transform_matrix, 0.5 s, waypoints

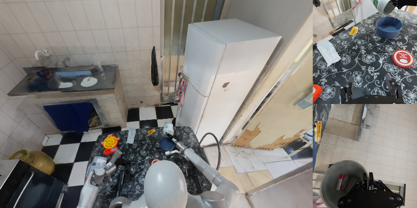R 584 -65 194, 77 64 3, -22 21 95, 5. L 380 277 184, 66 -54 -53, -64 -77 0, 71. Camera -72 37 1257, 70 -2 -71, -4 -100 -2
right matrix: -0.604 -0.217 0.767 0.584 0.739 0.209 0.641 -0.065 -0.299 0.954 0.034 0.194; gripper: 0.005
left matrix: 0.403 -0.637 0.657 0.380 -0.338 -0.771 -0.540 0.277 0.850 -0.004 -0.526 0.184; gripper: 0.071

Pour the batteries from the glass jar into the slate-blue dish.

right matrix: -0.484 -0.488 0.727 0.555 0.719 0.252 0.648 -0.059 -0.499 0.836 0.229 0.193; gripper: 0.000
left matrix: 0.404 -0.638 0.656 0.380 -0.339 -0.770 -0.540 0.277 0.850 -0.004 -0.527 0.183; gripper: 0.070
